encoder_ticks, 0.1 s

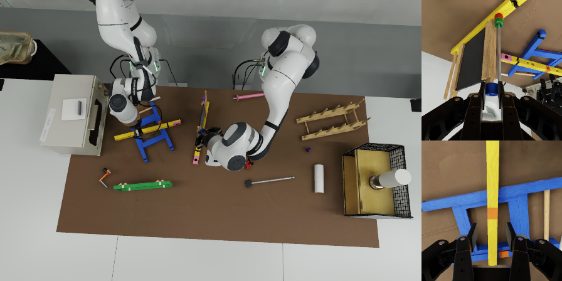R joints -10 -10 15 -143 5 132 76, 445 -335 87, 0 0 -100, -95 -30 0, 46. L joints -1 34 -37 -77 -21 87 -69, 493 -14 217, -54 -41 -74, 62 -78 -3, 21. Camera 875 42 1449, -27 -1 -96, -4 100 0
1934,1939,2223,417,2099,3552,2913,46,2034,2436,1632,1177,1805,3041,1266,21

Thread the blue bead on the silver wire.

1936,1936,2223,415,2100,3549,2913,46,2023,2464,1623,1204,1793,3035,1271,0
